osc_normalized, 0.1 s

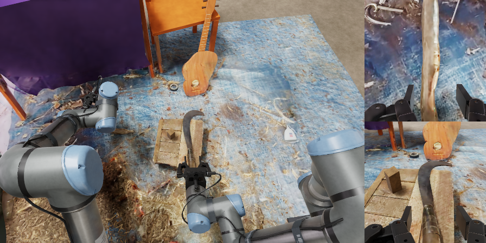R 361 -25 163, 90 -9 -42, -10 -99 0, 58. L 651 383 104, 14 35 -93, 93 -38 0, 54. Camera 2 71 1135, 49 -7 -87, -14 -99 0

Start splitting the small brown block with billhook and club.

[0.000, 0.000, -0.066, 0.012, -0.002, -0.002, -0.32, 0.016, 0.042, -0.103, 0.000, 0.000, 0.000, -0.24]
